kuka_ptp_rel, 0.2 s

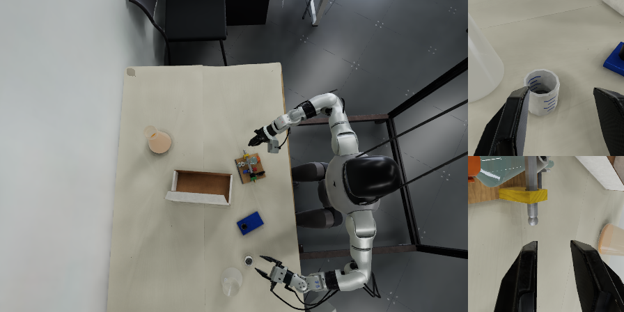R joints -3 -77 9 -17 -13 3 29, 308 -227 87, 73 28 -63, 63 11 77, 23. L joints -7 66 -15 14 -60 -6 -27, 331 255 62, 81 -49 -33, -51 -86 2, 45. Camera 417 89 1143, -2 -25 -97, -100 10 0

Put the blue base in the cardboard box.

R: GRIP(24.1)
L: PTP_REL {A1 -1.59, A2 -0.78, A3 -0.57, A4 2.17, A5 0.61, A6 0.15, A7 -0.56}
L: GRIP(45.5)
